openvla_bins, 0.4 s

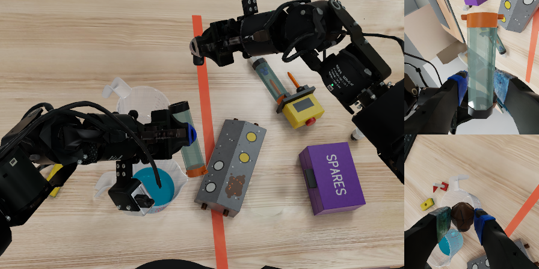R -3 -137 772, -74 1 67, 64 -30 71, 22. L -25 1 700, 70 -2 71, -71 6 70, 27. Camera 865, 18 -38 -91

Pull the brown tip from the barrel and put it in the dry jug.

103 146 133 154 123 134 0 123 142 86 125 141 111 0
